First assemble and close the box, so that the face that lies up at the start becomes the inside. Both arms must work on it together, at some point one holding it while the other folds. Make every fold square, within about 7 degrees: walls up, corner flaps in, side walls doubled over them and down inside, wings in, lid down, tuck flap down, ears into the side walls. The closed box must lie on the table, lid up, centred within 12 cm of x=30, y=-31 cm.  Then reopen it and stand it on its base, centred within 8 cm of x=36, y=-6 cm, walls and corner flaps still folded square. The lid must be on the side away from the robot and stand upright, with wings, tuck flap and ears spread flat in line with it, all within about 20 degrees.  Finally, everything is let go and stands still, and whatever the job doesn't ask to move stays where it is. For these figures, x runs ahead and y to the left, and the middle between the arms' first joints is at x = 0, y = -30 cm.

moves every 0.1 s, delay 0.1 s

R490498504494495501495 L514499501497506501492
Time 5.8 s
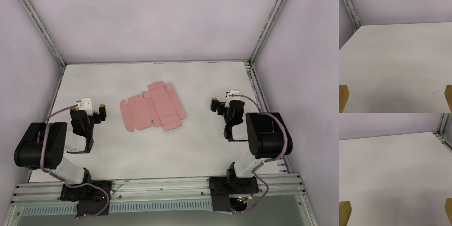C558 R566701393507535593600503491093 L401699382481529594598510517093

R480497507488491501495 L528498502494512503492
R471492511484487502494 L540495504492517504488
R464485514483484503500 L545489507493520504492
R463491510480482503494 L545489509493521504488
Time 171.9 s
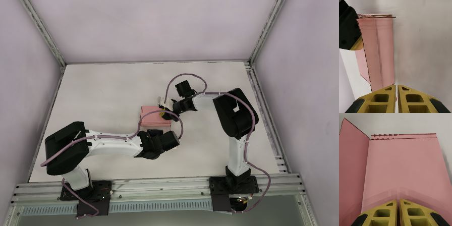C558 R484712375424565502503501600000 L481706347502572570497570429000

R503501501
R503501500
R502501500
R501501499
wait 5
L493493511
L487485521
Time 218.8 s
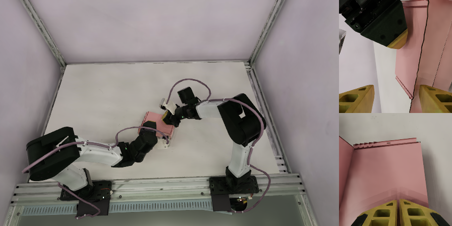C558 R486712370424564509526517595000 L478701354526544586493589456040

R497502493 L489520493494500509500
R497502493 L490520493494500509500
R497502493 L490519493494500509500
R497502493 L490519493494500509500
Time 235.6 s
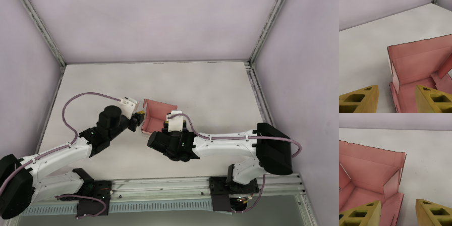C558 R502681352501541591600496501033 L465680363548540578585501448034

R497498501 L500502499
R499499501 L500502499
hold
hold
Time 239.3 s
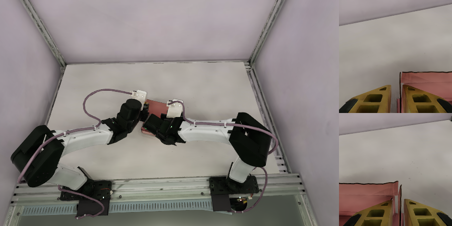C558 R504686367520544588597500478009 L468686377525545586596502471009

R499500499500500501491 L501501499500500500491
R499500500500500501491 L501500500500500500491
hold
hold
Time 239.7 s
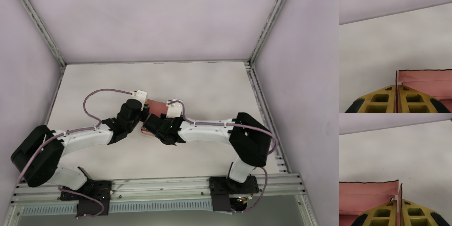C558 R504686367520544588598500478000 L469686376525545585596502471000

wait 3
R501501499499492499500 L498501501500507501500
R502501499499484497500 L498501501501515503500
R502501499499477496500 L499501500501523504500
R501500500498474496500 L498502497501527504500
R499500502498473496500 L495503496501528505500
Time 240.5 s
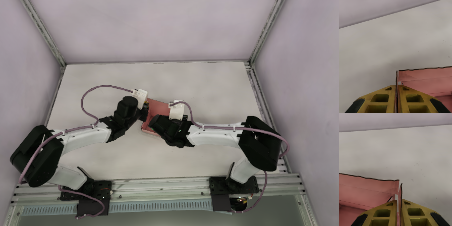C558 R505686366509544590600498491000 L470686378536546581590504457000

R498501501498471495500 L494503495501527505500
R498501500499471495500 L494503494501527505500
R497501499499470495500 L494503494501527505500
R497501499499470495500 L494502494501528505500
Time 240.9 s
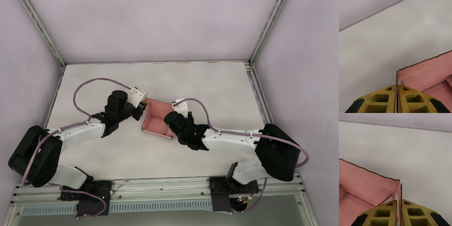C558 R506686367488546588598493517000 L469686378555547569575508435000

R497501498499470495500 L495501496501528505500
R497502497499469495500 L496501498501528505500
R496502495499469495500 L497501498501528504500
R496502495499468496500 L496500497501528504500
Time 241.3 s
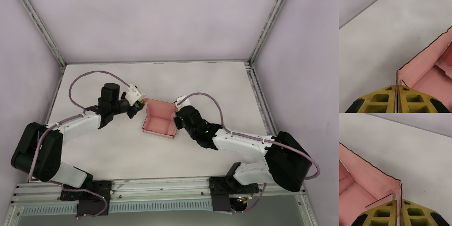C558 R507686369468549581590490542000 L468686378569550552554511417000

R495502493500468496500 L495500497501528504500
R495503491499467496500 L495501495501528504500
R494504489499467495500 L495502494500528504500
R494504488499466495500 L495503491500529504500
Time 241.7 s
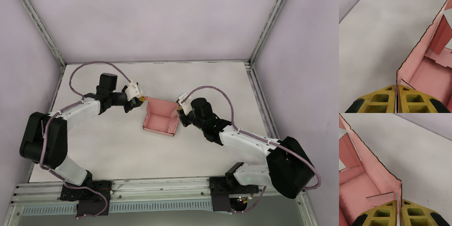C558 R507685370450550571576487563000 L468685380578553533530515406000

R493503488498466495500 L494503490499529503500
R493502490498466495500 L493503489499529503500
R492503490497465495500 L492504487498529503500
R492503488497465495500 L492505485497529503500
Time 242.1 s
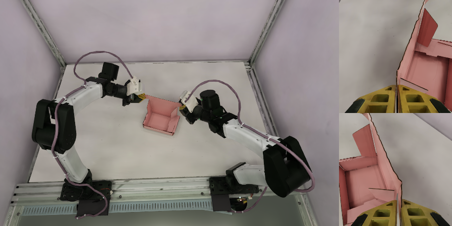C558 R508685371436554556557483581000 L469685383581557513503519402000

R492503486497465496500 L492505483496529503500
R491502483497472498500 L492505480494521502500
R492502482497480501500 L492504478493513500500
R492501481496487502500 L492503477492506499500
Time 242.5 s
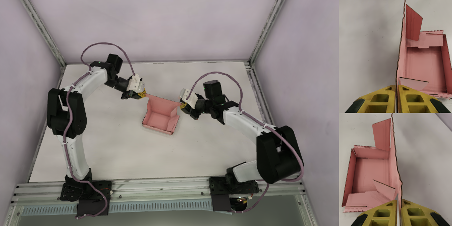C558 R508686372429558539534480592000 L469685384579561495478522405000

R493501485496491503500 L494503482492503498500
R494500488496493503500 L495502486492501498500
R495500490496494503500 L495502487492500498500
R495499492496495503500 L496501490493500498500
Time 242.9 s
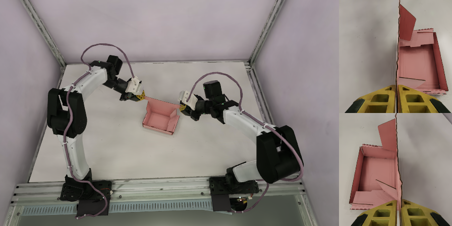C558 R507686370427559534529481594000 L468686381578562491473521406000

R496498495498497503500 L497501492494499497500
R498498498499498502500 L498500495495499497500
R499498499 L499501497497499498500
R499497501
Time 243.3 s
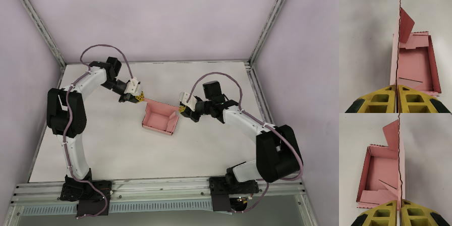C558 R506687367425559529526485596000 L467686379579560489474517405000

R500497502
R500497502
R500497503
R500497502
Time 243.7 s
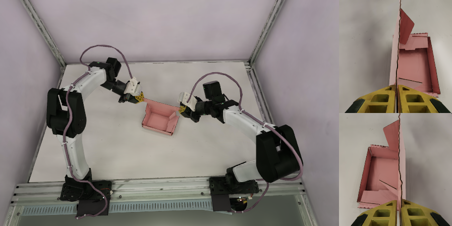C558 R506687367424559529525486596000 L467686379580559488474516405000

R500498502
R499497502
R499498502
R499498502
R499498502
R500498502
R500498502
R500498502
R500498502
R499498502
R500498502
R499498502
R501496507496500502500 L502498506495500502500
R503494512490500504500 L504496511489501504500
R502495510490500504500 L503496510489501504500
R501499502486498505500 L503500504485501505500
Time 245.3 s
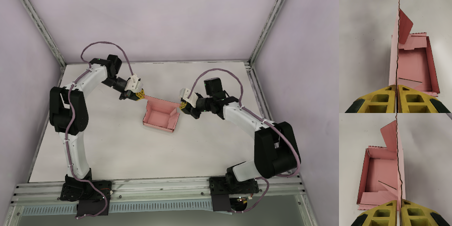C558 R508685372425558530528487595000 L468684383580559488475515404000

R499502495483497506500 L501502497483501506500
R500501498483497506500 L502502500483501506500
R499503494485497505500 L501503495485501506500
R499503492485497505500 L501503493485501506500
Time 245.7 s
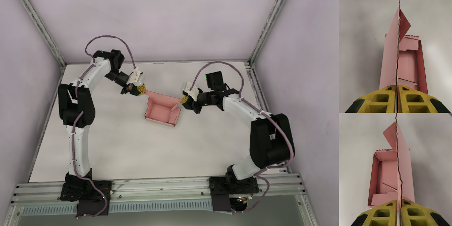C558 R508684376423558526528496596000 L469683388579559482474505403000

R499503492485497505500 L501503493485501506500
R500503495485498505500 L502503496485501506500
R501504495484498505500 L503504496484501506500
R500504493485498504500 L502504493485501506500
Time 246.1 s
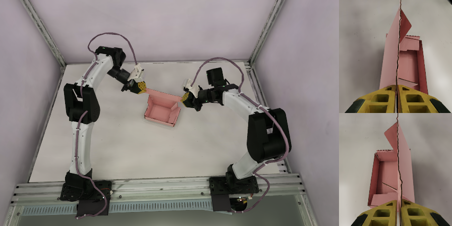C558 R509684378421558521528503596000 L469683390577559478475497403000

R500504490487498503500 L501504489488502505500
R499504487489498503500 L501503488490503505500
R499504487491498502500 L501503489491503504500
R499504488491499502500 L501504490492504504500
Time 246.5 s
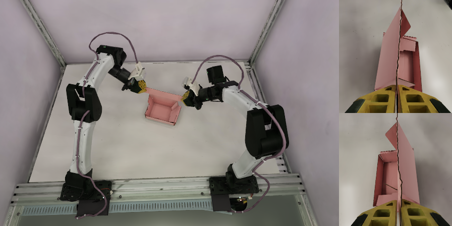C558 R509684379420557518527509596000 L469683390577559477477492403000

R499504489492499502500 L501504490492504504500
R500504490493499502500 L499503490493503504500
R500503492494499502500 L498502490494503503500
R499503494495500501500 L498500491495503503500
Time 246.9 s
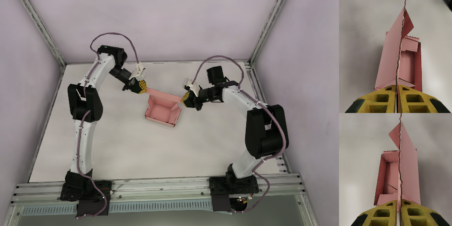C558 R509684377419557515526512596000 L470684390577559475477489403000

R499502496497500501500 L497500492495503503500
R499501497 L497499493496503502500
R499501498 L497499493496503502500
R499501498 L497499493496503502500
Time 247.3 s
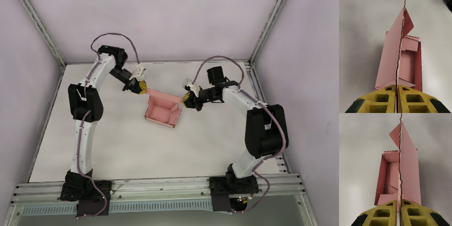C558 R509684377419557514526514596000 L470684390576560475477488403000

R499501498 L497499493496503502500
R499501498 L497499494496503502500
R499502498 L498499494496503501500
R500502498 L498499494496503501500
R500501498 L498499494496503501500
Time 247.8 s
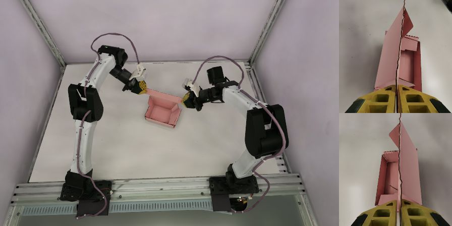C558 R509684377419557513526515595000 L469684389576560474477488403000

R500502498 L498499495496503501500
R500502498 L498499495496502501500
R500502498 L498499495496502501500
L498499495496502501500
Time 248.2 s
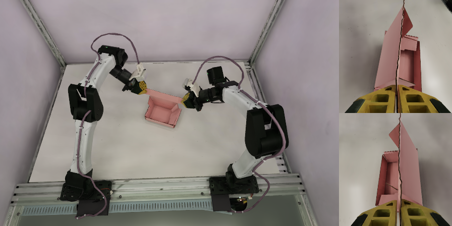C558 R509684376419557513526515595000 L469684389576560474476488404000

L498499495496502501500
L498498496496502501500
L498498496496502501500
L499498496496502501500
L499498496496502501500
L499498496496502501500
R499500500501495499500 L497499491499495500500
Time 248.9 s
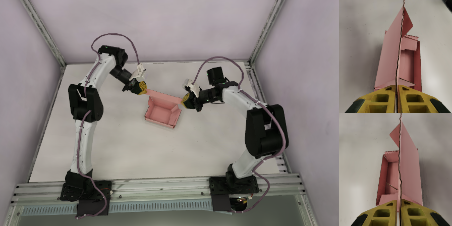C558 R509685376419557513526516595000 L469684389575561474476488404000

R497500499503490499500 L495499486502490499500
R495498501506484499500 L494497487506486498500
R494491507512481500500 L497487505518483496500
R496489512518484500500 L500485518522482496500
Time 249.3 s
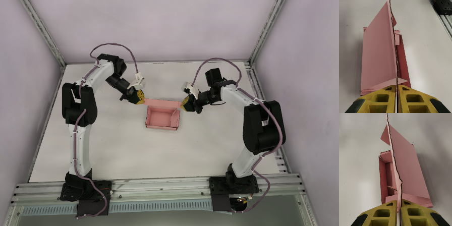C558 R508687373419558503520523595000 L467687376574560470480476405000

R498492510518488500500 L502488524521483495500
R499495509517492500500 L503490526519485495500
R500495511514494499500 L503490527516488495500
R500496511517497499500 L504491528518493494500
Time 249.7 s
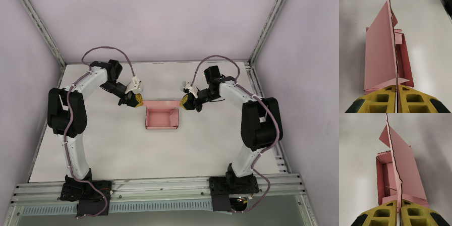C558 R507687374418557501511515598000 L466687374576562482491483402000

R500497512521498498500 L504492528520496494500
R500497511526498497500 L504492527524498493500
R501492512529499496500 L504489526527499492500
R502489516533499496500 L504485524531499491500
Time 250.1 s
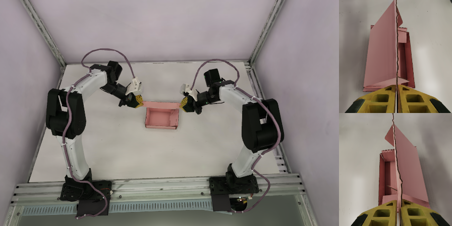C558 R507689372418557503510509599000 L466689375576563486491489401000

R502487519535499495500 L504482524533498491500
R502487520535499495500 L505481524534498491500
R503486521536500495500 L505480526534497491500
R503486521531500496500 L506480526535497491500
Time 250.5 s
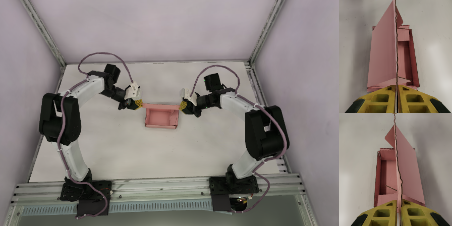C558 R507690371418557512509493599000 L465691374577563495489505401000

R503485521525500496500 L506479526535497490500
R503485521521500496500 L506478528530497491500
R503485518517500497500 L506476529525497492500
R503486515515500497500 L506476530522497493500
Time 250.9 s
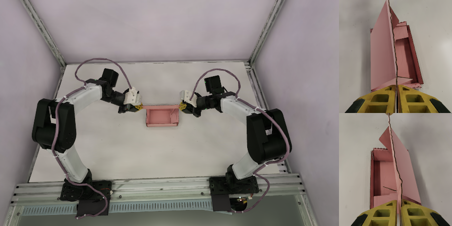C558 R507690373419556518509480598000 L465692373579561503489519402000

R503487514514501498500 L505476527520497493500
R503488512512501498500 L505476525519497493500
R502490510510500498500 L505477522517497493500
R501493507507500499500 L504479520515497494500
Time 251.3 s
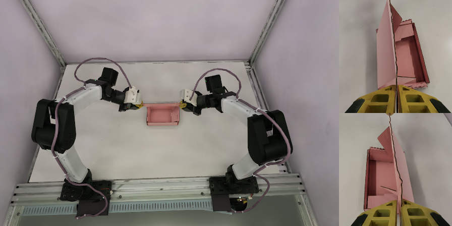C558 R507688375420555523509473596000 L466690376579560508490526404000

R501496506504500499500 L504482519512498494500
R501498505 L504485518510498495500
R501500503 L504487516509499495500
R501500503 L504487514509500495500
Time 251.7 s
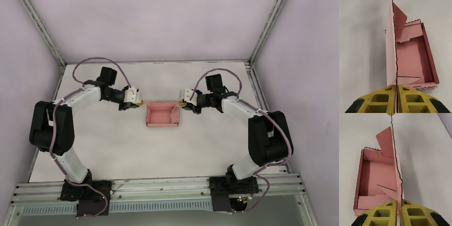C558 R507686376420554525508469595000 L466689377580559512492530405000

R501500503 L504489511508501496500
R501500502 L504490508507501496500
L504491506507502497500
R501503499497501500500 L504492504505502497500
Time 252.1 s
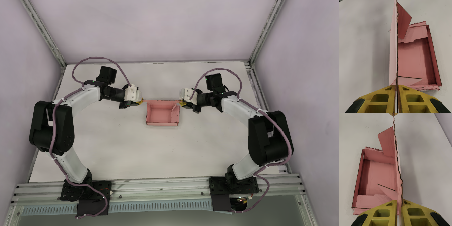C558 R507686377420554526508466594000 L466688379580558515494533406000

R500504497496501500500 L503493502504502498500
R500504497496501500500 L503494501504502498500
R500504497496501500500 L503494500503502498500
R500504497496500501500 L503495500502502498500
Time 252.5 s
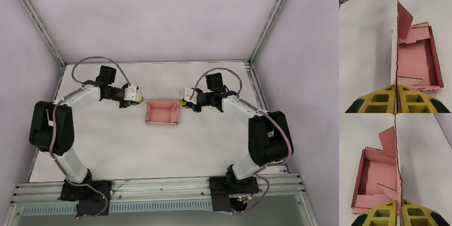C558 R507685377420554527508465593000 L466687380581557517495535406000

R500504497496500501500 L503496499502502498500
R500504497497500500500 L502496499502502498500
R500504497497500500500 L502496499
R500504497497500500500 L502496499
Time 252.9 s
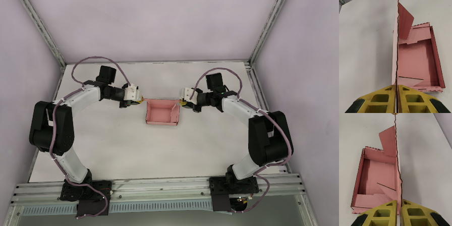C558 R507685378420554527508465593000 L466687381581556517495536407000

R500504497 L502497499
R500504497 L502497499
R500504497 L502497499
R500503497 L502497499
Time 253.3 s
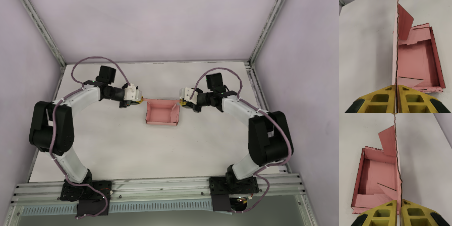C558 R507685378420554527508466594000 L466687381581556517494536407000

R500503498 L502498499
R500503498 L502498500
R500503498 L502498500
R500506498 L502499500
R500510498 L501501500
R500510498
R500510498
R500510497498500500514
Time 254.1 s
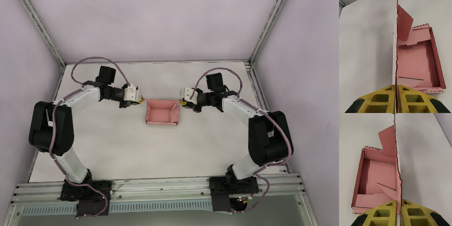C558 R507685377420554527508466594000 L466687380582555517494537407000

R500510497498500500511
R499509497499500500507
R499505499 L496510500495497504500
R499501501503499500500 L495515501494496506500
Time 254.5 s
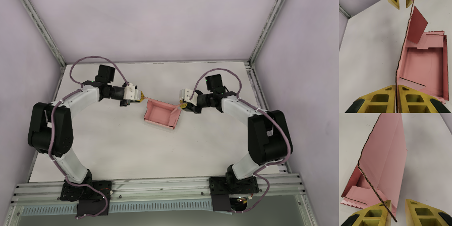C558 R508688376421556525509471595011 L468683380585550517493542410000

R498498503504499501500 L495515501494496506500
R498497504504499501511 L495515501494496506500
R498497503504499501511 L495514501494496505500
R498497502503499500505 L495513502495497505500
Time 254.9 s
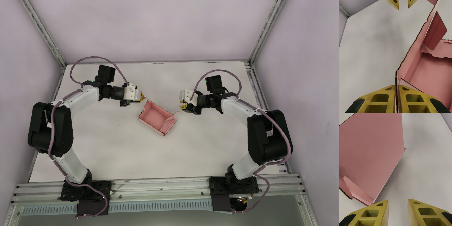C558 R508689376421555525509470595019 L467684380584551516493541409000

R499498501 L497510502496498504500
L499507502497499502500
L500502502
L500499502
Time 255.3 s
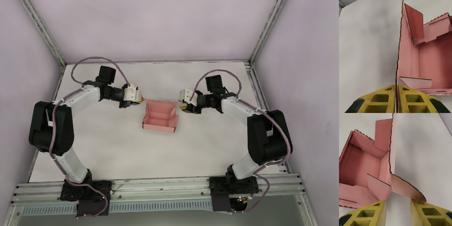C558 R508688377420555526509469595021 L466687380582556516493537407000

hold
R512491496 L501498501
R524483492
R529478488
